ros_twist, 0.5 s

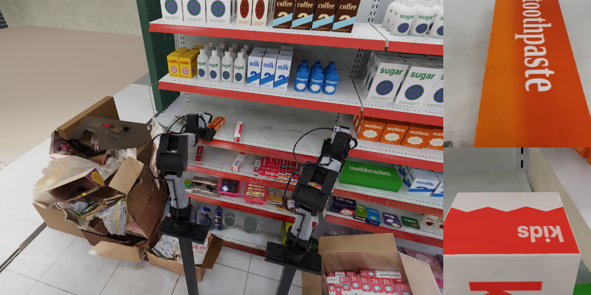R 431 -345 282, 97 -12 -21, -12 -99 1, 31. L 457 255 224, 92 -17 -36, -19 -98 -1, 59. Camera -564 -102 914, 77 22 -60, 27 -96 0

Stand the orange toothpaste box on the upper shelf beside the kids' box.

right_twist: {linear: {x: 0.014, y: -0.002, z: -0.040}, angular: {x: 0.00, y: 0.00, z: 0.00}}
right_gripper: {position: 0.024}
left_twist: {linear: {x: 0.001, y: -0.003, z: -0.001}, angular: {x: 0.00, y: -0.01, z: -0.01}}
left_gripper: {position: 0.031}
